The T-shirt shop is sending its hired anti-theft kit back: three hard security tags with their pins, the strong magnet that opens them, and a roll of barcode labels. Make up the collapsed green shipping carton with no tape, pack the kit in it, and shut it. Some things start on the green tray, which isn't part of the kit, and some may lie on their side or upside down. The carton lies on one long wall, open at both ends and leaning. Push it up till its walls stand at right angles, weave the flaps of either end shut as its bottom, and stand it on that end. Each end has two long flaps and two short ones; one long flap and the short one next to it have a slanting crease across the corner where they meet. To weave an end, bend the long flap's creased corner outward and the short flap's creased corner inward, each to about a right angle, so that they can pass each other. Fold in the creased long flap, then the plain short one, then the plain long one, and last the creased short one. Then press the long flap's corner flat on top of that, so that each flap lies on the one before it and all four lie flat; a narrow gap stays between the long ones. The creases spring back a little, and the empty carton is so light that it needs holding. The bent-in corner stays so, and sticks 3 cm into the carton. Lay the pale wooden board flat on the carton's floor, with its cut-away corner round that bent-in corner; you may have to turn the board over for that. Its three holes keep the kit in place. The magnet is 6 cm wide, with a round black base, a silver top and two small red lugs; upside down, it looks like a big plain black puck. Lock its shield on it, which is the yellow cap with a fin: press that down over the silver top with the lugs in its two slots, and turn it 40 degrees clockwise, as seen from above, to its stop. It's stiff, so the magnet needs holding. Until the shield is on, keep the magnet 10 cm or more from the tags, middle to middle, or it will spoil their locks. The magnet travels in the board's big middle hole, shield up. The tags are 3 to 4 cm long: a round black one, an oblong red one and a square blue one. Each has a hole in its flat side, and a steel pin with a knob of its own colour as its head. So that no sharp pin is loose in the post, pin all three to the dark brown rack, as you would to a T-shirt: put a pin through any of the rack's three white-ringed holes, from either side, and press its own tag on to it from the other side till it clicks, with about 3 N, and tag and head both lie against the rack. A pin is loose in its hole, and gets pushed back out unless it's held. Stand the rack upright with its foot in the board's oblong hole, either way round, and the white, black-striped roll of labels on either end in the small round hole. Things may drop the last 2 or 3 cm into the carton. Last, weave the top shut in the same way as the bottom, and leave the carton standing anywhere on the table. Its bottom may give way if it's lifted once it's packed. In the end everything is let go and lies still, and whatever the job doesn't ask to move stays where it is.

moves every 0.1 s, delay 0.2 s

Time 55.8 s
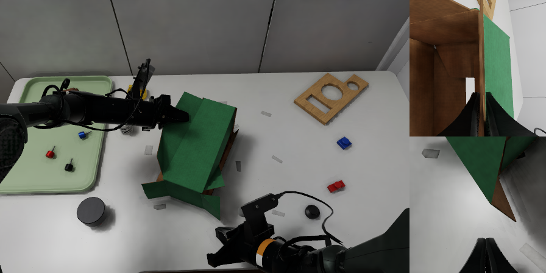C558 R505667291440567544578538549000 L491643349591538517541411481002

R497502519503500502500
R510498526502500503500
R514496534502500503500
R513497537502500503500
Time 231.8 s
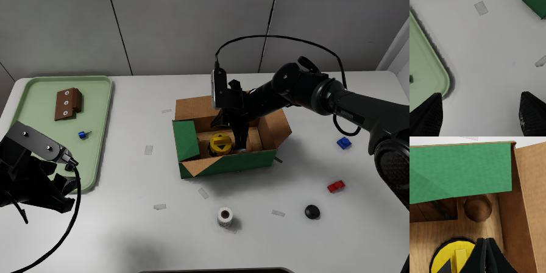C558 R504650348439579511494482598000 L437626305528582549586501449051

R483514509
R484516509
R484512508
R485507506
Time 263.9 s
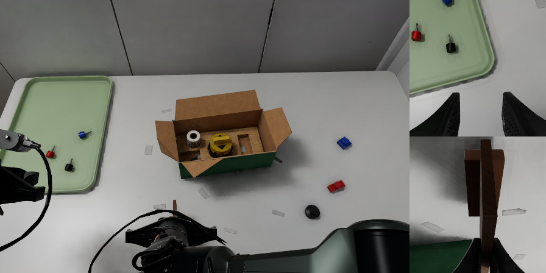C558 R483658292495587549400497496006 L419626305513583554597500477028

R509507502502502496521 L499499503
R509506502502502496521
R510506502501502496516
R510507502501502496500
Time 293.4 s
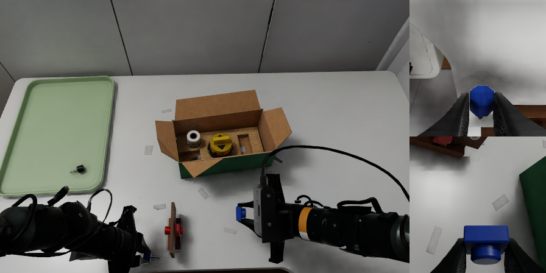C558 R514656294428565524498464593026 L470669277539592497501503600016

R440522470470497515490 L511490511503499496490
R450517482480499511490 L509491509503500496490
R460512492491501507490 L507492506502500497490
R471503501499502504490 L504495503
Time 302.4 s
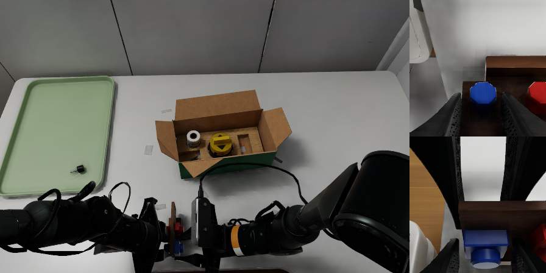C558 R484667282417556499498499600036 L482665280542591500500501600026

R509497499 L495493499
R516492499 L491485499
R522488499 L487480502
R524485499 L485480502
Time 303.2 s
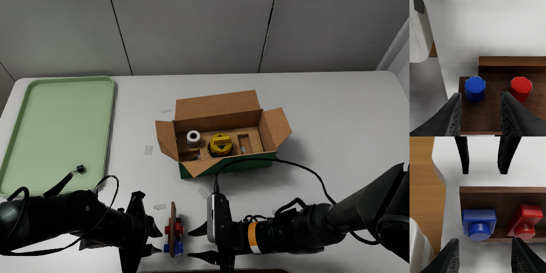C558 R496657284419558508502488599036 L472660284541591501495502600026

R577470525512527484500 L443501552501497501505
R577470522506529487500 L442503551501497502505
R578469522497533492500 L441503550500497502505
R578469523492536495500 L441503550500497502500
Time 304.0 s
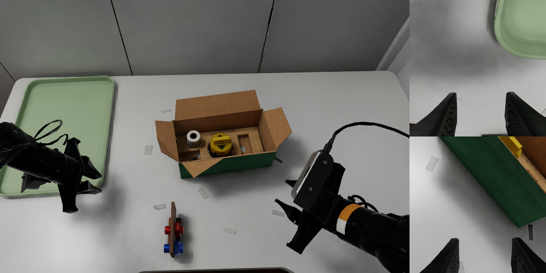C558 R544633305461572558562474574036 L435661319538592508481499598032

R542476505480524512500 L459501531
R517490498488510508500 L478500513
R502501494494501503500 L493500500
R499503495496500501500 L498500497
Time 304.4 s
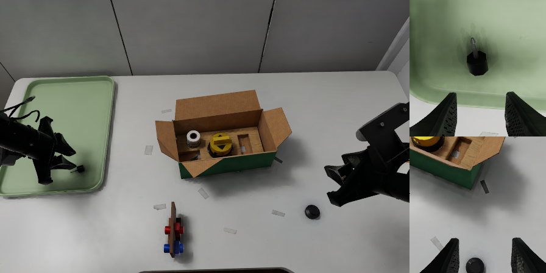C558 R561623310471579553585496552036 L420662331537592511476498597032

R499502496 L497499498
R499501496 L497499499
R500501497 L498499499
R500501498
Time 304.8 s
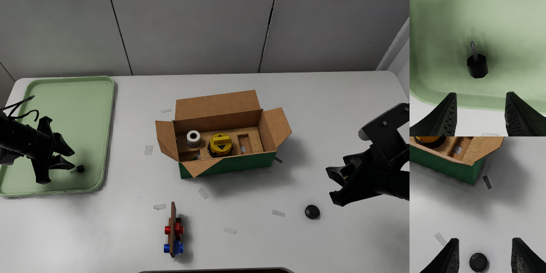C558 R561623309470580552585498552036 L420662331538592509478499597032

hold
hold
hold
hold
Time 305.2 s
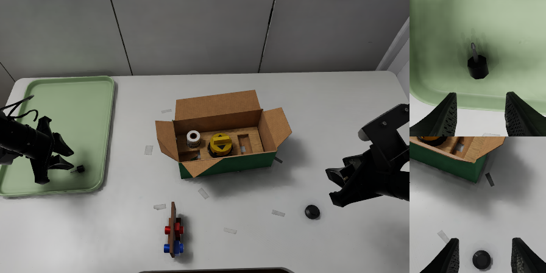C558 R561623309470581551585499552036 L419662330537592509478499597032

L502510499499491500500
L505521498499482500500
L507527499499484500500
L509528502500489500500
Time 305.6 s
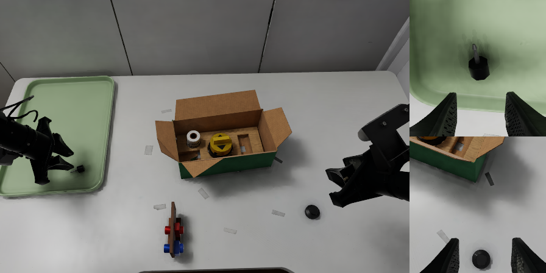C558 R561624309470581551585499552036 L419664330537592510473500596032

L510524504500495500495
L510521504500497500495
L508513502500498500477
L506507501501499500480
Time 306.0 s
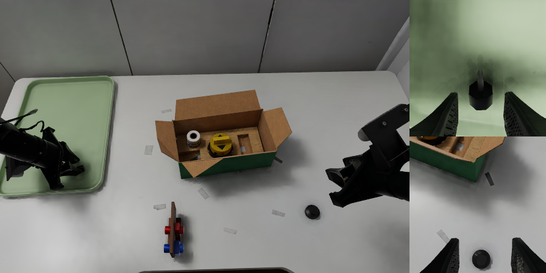C558 R561624309470581551585499552036 L421672331535593513464500593028

L504504500500499500491
L504504499500499500493
L503503499500499500493
L503503499500499500493
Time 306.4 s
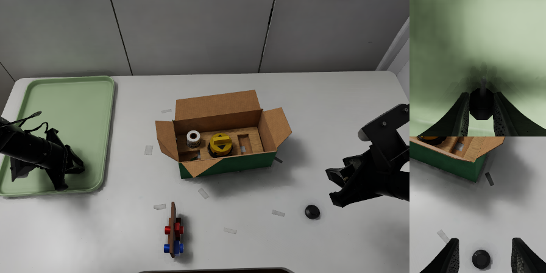C558 R561624309470581551585499552036 L422673331535593514463500593016

L503503498
L503503498
L502503498
L502502498
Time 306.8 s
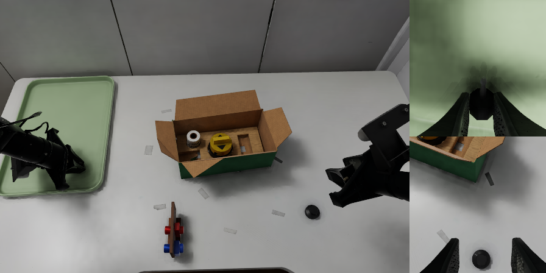C558 R561624309470581551585499552036 L422673332536592515462500593016

L501502497
L501503497
L501503497
L501503497
L501502497
L501502497
L501503497
L501503497
L501502497
L501493497
L501485497
L501475497
L500465499
L500460497
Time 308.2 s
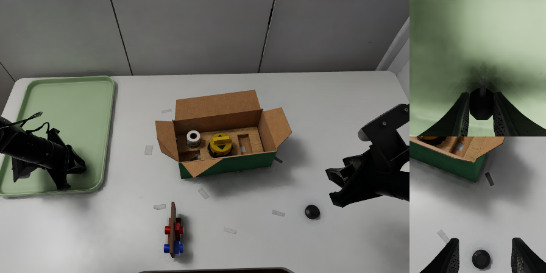C558 R561624309470581551585499552036 L423671331535593514462500593016

L500458497
L506473475501513500490
L511488454501525500490
L517505434501534500490
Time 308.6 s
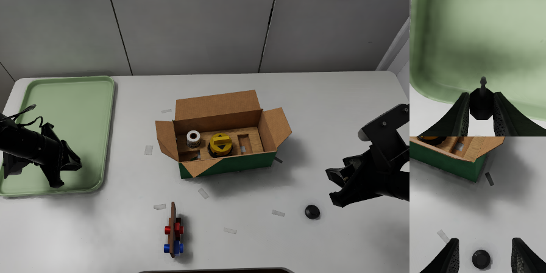C558 R561624309470581551585499552036 L424661328536593513464501593016

L519514424500538500490
L519518424501539500490
L517521428502539500490
L510520454503527500490
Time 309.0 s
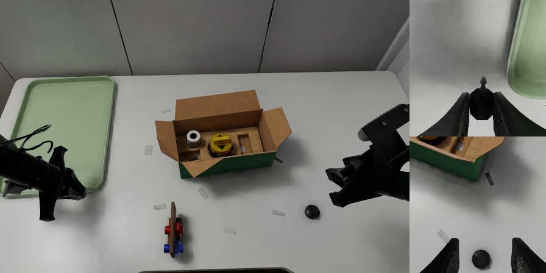C558 R561624309470581551585499552036 L432666303540592496502504600016

L503518479504514500490
L499514499504504500490
L499512504
L499506504
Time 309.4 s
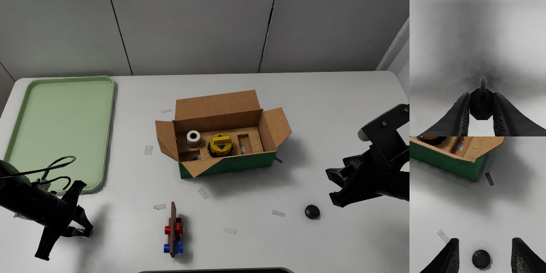C558 R561624309470581551585499552036 L435672290538592489525502597016

L499502504
L498502502500499500518
L498502502500499501518
L498501502500499501513
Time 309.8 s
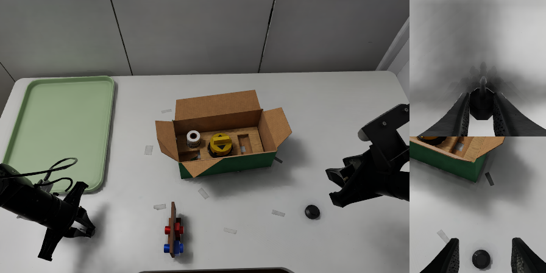C558 R561624309470581551585499552036 L435674291539592489526500597019

L500500500500500500500
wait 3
R524500498500511500500 L498482503
R548500497500522500500 L496465505
R566501495499531501500 L512457506508512499500
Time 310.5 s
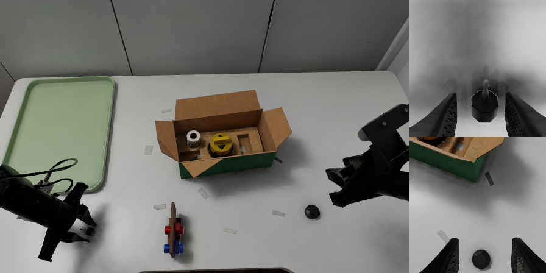C558 R562624309471581551587499550036 L435673290539592489526501597032

R570502492499532500500 L528458508517524498500
R568502491499532501500 L548465507523533496500
R567501492500532501500 L559469507525536496500
R543500495500521501500 L566470507526536495506
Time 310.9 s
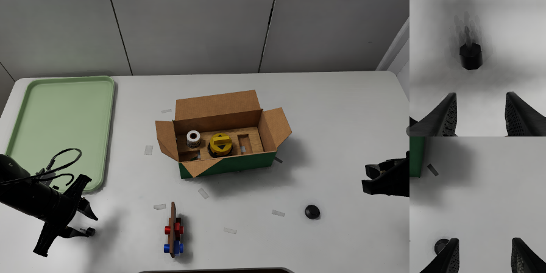C558 R586624309492582557599499515036 L442662292537593493546488588032

R522499499501511500500 L567471509527535495506
R507499501501504500500 L568469513528535494505
R503499501 L569468515529535494500
R503499501 L570467515529535493500
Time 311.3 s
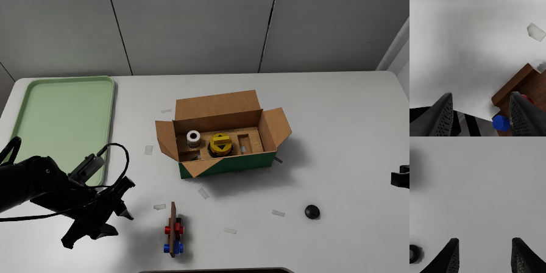C558 R596624308502582557600499498036 L463655291539592500577468555039

R503499501 L571467514529535493500
R502499501 L572472513529537494505
L572478512529538495505
L573480511529538495500
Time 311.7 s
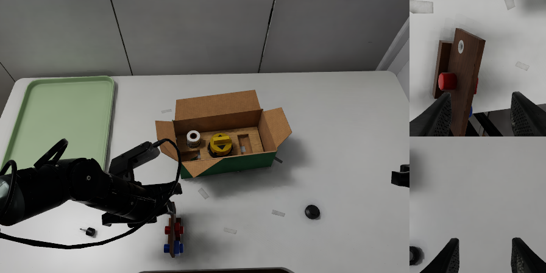C558 R596624308502582558600500497036 L486647295547588509588452509042

L573481511530538494500
L574480511530538494500
L574479511530538494500
L575478510529538493506
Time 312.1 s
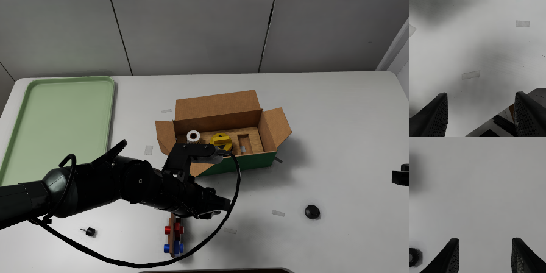C558 R596624308503582558600500496036 L508645297554583512578455456044

L575477509529538493506
L575477509529538493500
L575477508528538493500
L562494505524533495500
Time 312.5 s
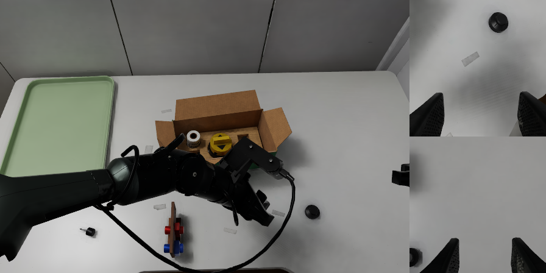C558 R597624308503582558600500496036 L532642300563577510547472417050

L550511503519527496500
L536534502513519497500
L529548503510514497500
L526553505509511496500
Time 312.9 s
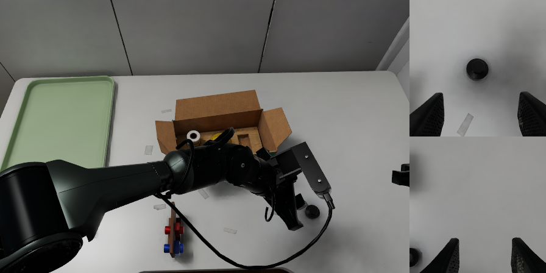C558 R597624308503582558600500496036 L550648302567574504515491402050

L526553507509510495500
L520529507506506495500
L514505507504503495500
L510488507502500495500
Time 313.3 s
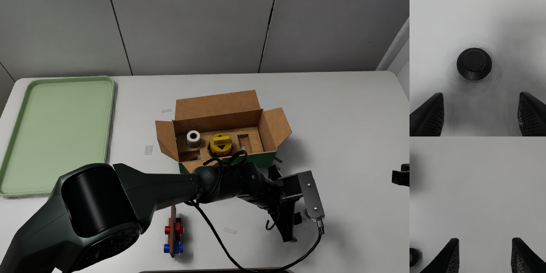C558 R597624308503582558600500496036 L555670301568574500502498400050

L509482507502500495500
L508483507501499496500
L508484506501499496500
L506486506501499497500
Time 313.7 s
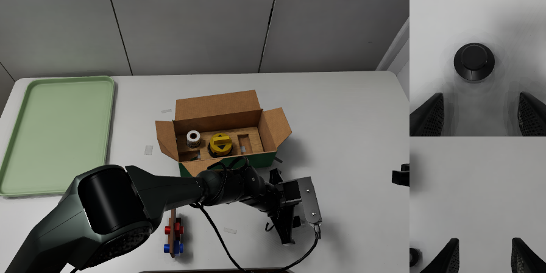C558 R597624308503582558600500496036 L556670302569573501502499400050

L503490504
L501493503
L500495502
L500498502
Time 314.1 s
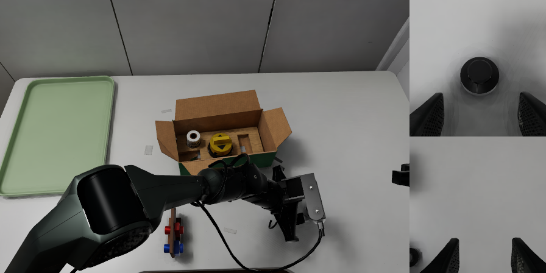C558 R597624308503582558600500496036 L557668303570571502502500400050

hold
hold
hold
hold
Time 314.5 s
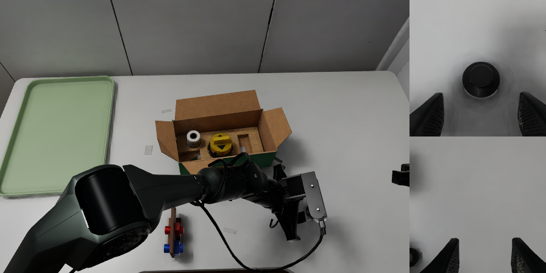C558 R597624308503582558600500496036 L558667303571571502503500400050

L506507500
L511512501
L513516501
L511520498
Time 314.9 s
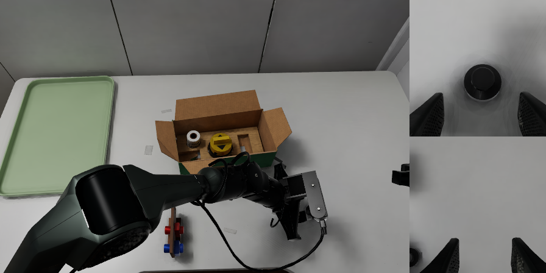C558 R597624308503582558600500496036 L560666304571570503503501400050

L509519495
L508516494
L507514494500502501493
L507513494500502501493
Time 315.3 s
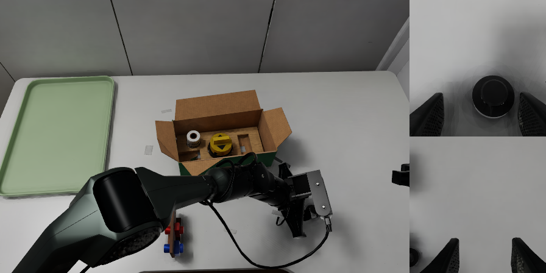C558 R597624308503582558600500496036 L563670305571570503503501400050

L507514494
L507514494
L504512493499501501478
L501512492499501502478
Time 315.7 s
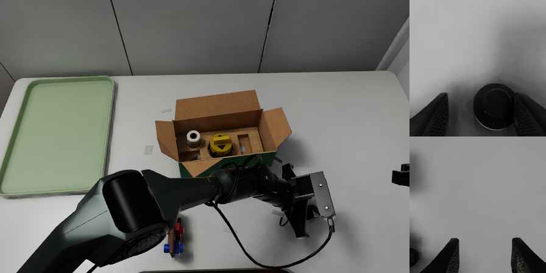C558 R597624308503582558600499496036 L565671306572570503503501400043

L499513492499501502489
L499512493
L499512493
L499513493
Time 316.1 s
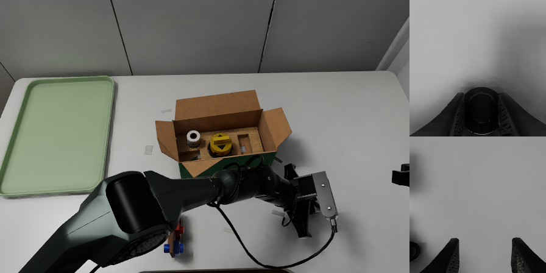C558 R597624308503582558600499496036 L566671306572569503503501400022

L499512493
L498511494
L498510495
L497510495
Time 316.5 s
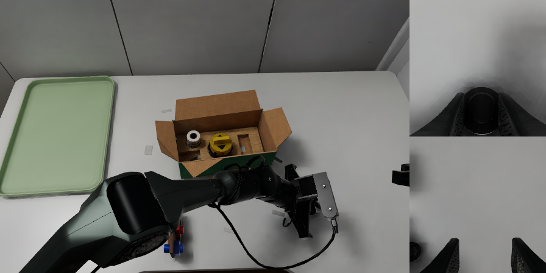C558 R597624308503582558600499496036 L566671305572569504503502400022

L497509496
L497509497
L497508497
L497508497
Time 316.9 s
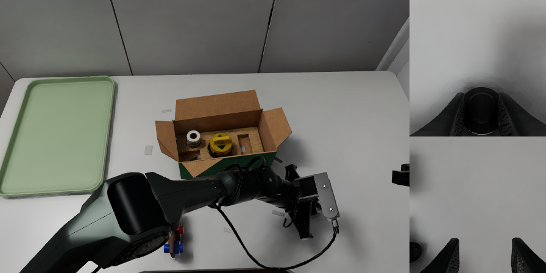C558 R597624308503582558600499496036 L566671305572569504504502400022

L497507497
L497507497
L497507498
L497507498
L497507498
L497507497
L497506498
L497506498
L497506498
L497506498
L498506498
L497506498499501502528
L497506498499501502528
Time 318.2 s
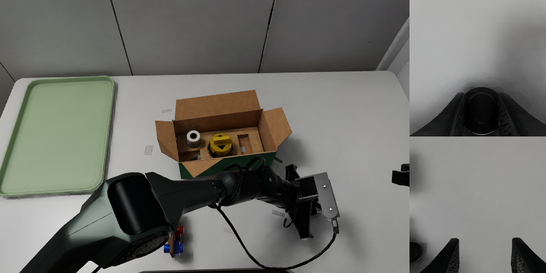C558 R597624308503582558600499496036 L567672305572569504503502400022

L497504499499500501516
L500496502
L500496502
L500496502
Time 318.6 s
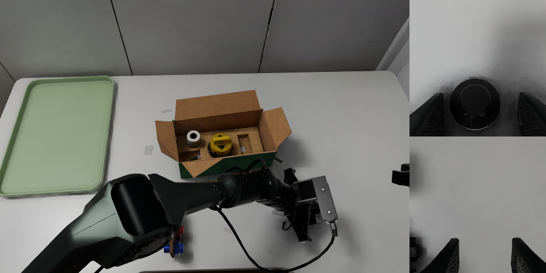C558 R597624308503582558600499496036 L566674304571570503503500400049

L500496502
L491489501
L483482501
L478475502
L478469504
L488469508501498497500
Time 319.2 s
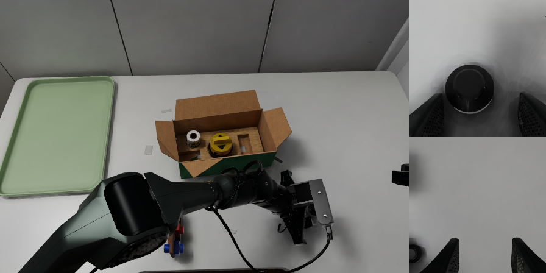C558 R597624308503582558600499496036 L561674301569573501501500400049

L499470510501498495500
L508470512502497494500
L510470512502497494500
L510470512502497494500
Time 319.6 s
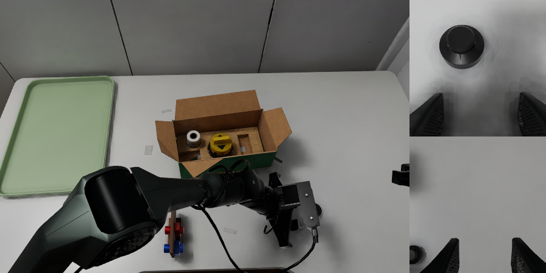C558 R597624308503582558600499496036 L555674300567575499500499400050

L510470512502497494500
L509474510502498494500
L507481508502498496500
L504490505
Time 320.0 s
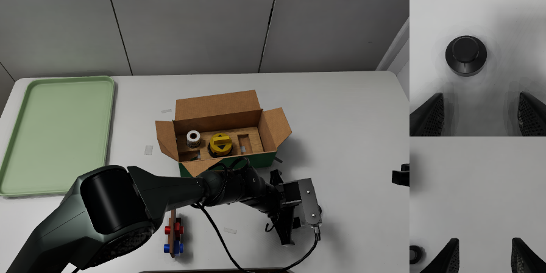C558 R597624308503582558600499496036 L556670302569572500501500400050

L503496503
L501499502
hold
hold
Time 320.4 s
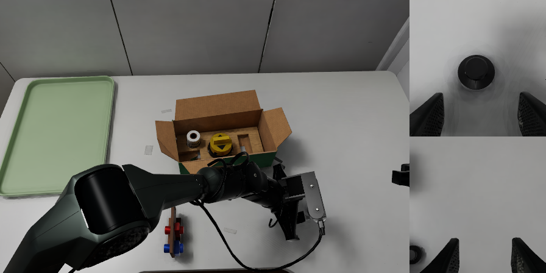C558 R597624308503582558600499496036 L558667303571571502502500400050

hold
L509506502
L517510503
L517511503
L514517499
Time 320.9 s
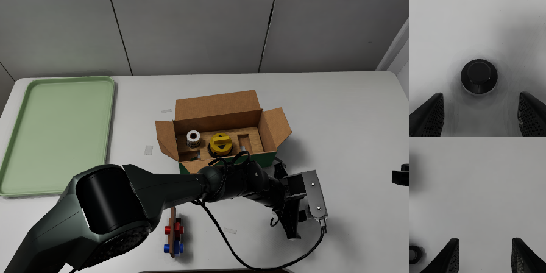C558 R597624308503582558600499496036 L560666305571570503503502400050

L512518494
L512517493
L510515492
L508512492
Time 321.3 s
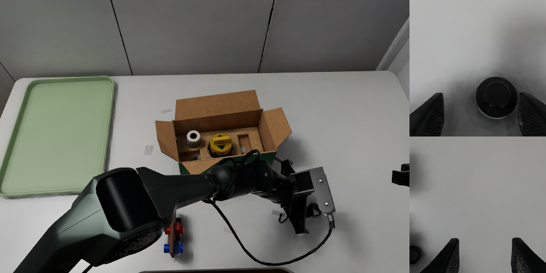C558 R597624308503582558600499496036 L564670307571570504504502400050

L507512493499502501493
L507512493499502501493
L507513492
L506514491
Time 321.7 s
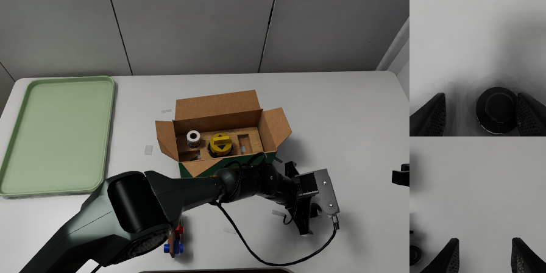C558 R597624308503582558600499496036 L567671307571570505504502400043

L503513491498502502478
L501512491498502502478
L499511492498502502489
L499510492
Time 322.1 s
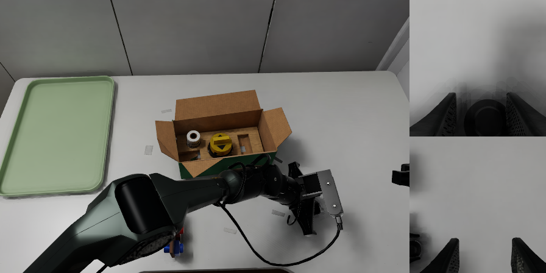C558 R597624308503582558600499496036 L569672307572570504504502400022

L499510492
L499510492
L499510493
L498509493
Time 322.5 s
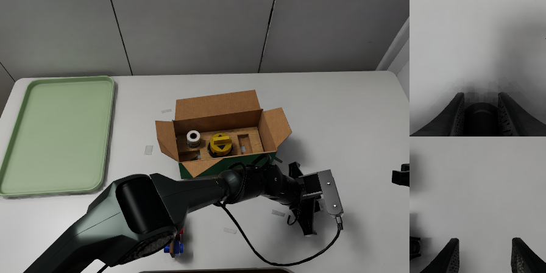C558 R597624308503582558600499496036 L569672307572570504504502400022

L498509494
L498508494
L498507494
L498507495
L498507495
L498506496
L498506497
L498505497
L498505497
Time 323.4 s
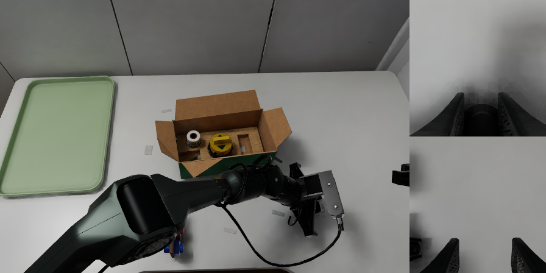C558 R597624308503582558600499496036 L569672307572570503503502400022

L498505497
L498505497
L498504498
L498504498
L499504498
L499504498
L499503498
L499503498
L499503498
L499503498
L499503498
L499503498
L499503498
L499503498500500500534
L499503498500500500534
L498502502500499500521
L497501508
L499496510
